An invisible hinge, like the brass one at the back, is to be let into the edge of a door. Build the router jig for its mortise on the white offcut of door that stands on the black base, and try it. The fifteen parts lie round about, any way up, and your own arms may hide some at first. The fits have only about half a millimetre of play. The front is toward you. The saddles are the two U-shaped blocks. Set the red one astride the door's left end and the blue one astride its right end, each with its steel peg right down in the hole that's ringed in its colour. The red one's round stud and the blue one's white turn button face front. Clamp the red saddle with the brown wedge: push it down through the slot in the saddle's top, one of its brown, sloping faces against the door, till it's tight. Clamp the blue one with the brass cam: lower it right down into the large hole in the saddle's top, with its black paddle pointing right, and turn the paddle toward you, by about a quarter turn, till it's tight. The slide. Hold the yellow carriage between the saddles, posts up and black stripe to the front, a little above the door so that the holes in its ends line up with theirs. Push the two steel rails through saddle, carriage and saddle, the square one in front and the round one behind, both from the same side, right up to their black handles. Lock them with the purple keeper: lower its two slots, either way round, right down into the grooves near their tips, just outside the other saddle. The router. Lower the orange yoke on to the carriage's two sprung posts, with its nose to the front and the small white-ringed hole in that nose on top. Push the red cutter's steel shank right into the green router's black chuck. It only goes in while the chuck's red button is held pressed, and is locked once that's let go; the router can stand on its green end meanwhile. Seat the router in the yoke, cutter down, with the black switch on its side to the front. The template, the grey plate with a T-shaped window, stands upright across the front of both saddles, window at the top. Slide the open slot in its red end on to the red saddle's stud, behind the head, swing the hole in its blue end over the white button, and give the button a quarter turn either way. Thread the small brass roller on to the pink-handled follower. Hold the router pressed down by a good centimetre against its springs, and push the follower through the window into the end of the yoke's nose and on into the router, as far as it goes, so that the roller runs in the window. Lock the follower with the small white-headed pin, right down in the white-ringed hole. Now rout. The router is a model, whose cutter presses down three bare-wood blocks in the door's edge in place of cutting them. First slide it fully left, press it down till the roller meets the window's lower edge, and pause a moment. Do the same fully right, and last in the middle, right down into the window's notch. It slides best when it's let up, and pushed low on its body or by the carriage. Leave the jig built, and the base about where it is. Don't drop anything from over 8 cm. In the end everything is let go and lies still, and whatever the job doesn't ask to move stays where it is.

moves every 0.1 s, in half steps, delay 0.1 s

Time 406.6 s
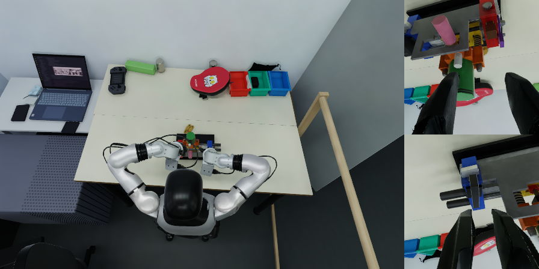C562 R515745356501588548402491519018e561696321 L483731354514587547404500528041e434687323

R504504498
R502504500
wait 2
R500488504499500516483 L500500500500500500540
R498472508497502532483 L500500500500500500540
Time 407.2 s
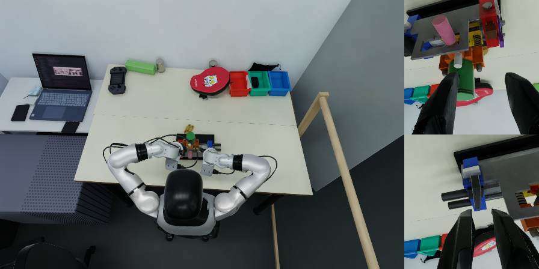C562 R516745356501588547403490520012e562696320 L483731354514587547404500528048e434687323

R497466516496500544495 L500500500500500500526
R489470521496498546500 L500500500500500500507
R489480529496498546500
R489486533498498548500
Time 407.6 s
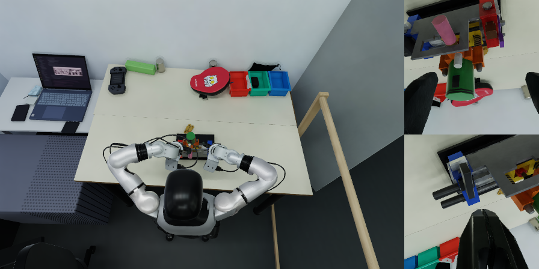C562 R516741359480587545408467523000e567696314 L483731354514587547404500528080e434687323

R492498536498500548500
R490504538498500548500
R486510539498500546500
R482512537498500546500
